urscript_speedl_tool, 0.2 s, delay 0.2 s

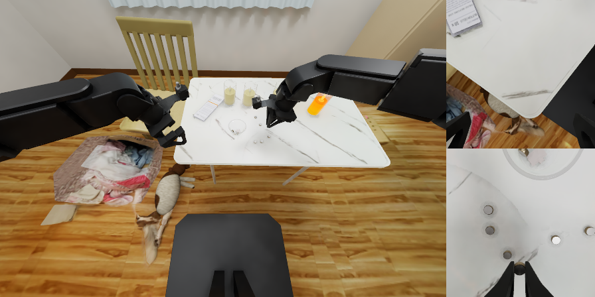R 169 409 338, -21 98 -3, -8 1 100, 10. L -148 347 265, 28 94 19, 57 0 -82, 99. Base. Camera 468, 0 87 50, 100 0 0

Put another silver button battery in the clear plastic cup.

speedl(in_tool([0.001, -0.006, 0.002, 0.01, 0.00, -0.02]), a=5) # right
rq_move(245) # right
speedl(in_tool([0.000, 0.000, 0.000, 0.00, 0.00, 0.00]), a=5) # left
rq_move(2) # left
set_base([0.000, 0.000, 0.00])
